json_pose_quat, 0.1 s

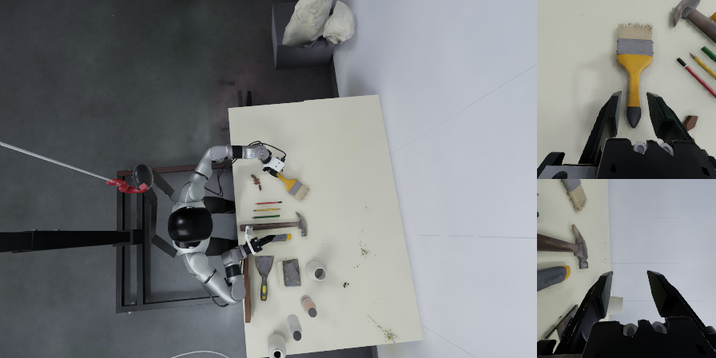R 312 -72 153, 94 34 0, 0 0 100, 45. L 376 219 49, 50 -48 -72, -68 -73 2, 34. Camera 283 -45 1360, 3 18 -98, 99 -11 1
{"right": {"position": [0.312, -0.072, 0.153], "rotation": [0.406, 0.409, 0.578, 0.578], "gripper": 0.045}, "left": {"position": [0.376, 0.219, 0.049], "rotation": [0.146, 0.864, -0.334, 0.346], "gripper": 0.034}}

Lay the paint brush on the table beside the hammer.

{"right": {"position": [0.312, -0.072, 0.151], "rotation": [0.403, 0.411, 0.581, 0.576]}, "left": {"position": [0.379, 0.225, 0.054], "rotation": [0.137, 0.864, -0.329, 0.355], "gripper": 0.036}}
